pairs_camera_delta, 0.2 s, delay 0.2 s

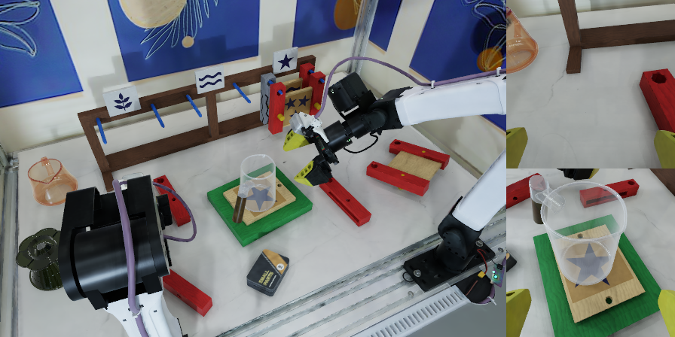R 90 -14 807, -81 50 29, -19 -71 68, 93. L -272 86 806, -43 -28 86, 90 -22 38, 93. Camera 693, 0 -71 -70

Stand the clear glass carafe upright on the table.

R: position x=-4 y=+1 z=-11 rotation rx=-1.2 ry=-2.4 rz=-1.2
